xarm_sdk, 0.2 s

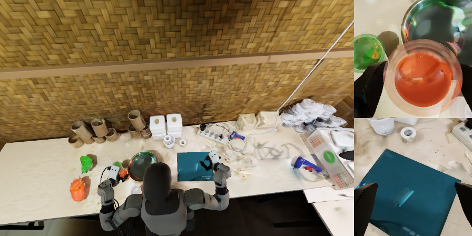R 236 -264 193, 70 37 -61, 42 -90 -6, 82. L 199 275 149, 67 -28 -69, -37 -93 1, 72. Camera -115 -58 1088, 61 -4 -79, -7 -100 -1
right.set_servo_cartesian([235.7, -264.3, 193.1, -173.9, -52.5, 20.2])
right.set_gripper_position(850)
left.set_servo_cartesian([199.1, 274.7, 149.3, 179.0, -46.5, -20.9])
left.set_gripper_position(748)

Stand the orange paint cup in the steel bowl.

left.set_servo_cartesian([205.8, 262.5, 150.3, 178.9, -46.5, -24.2])
left.set_gripper_position(524)
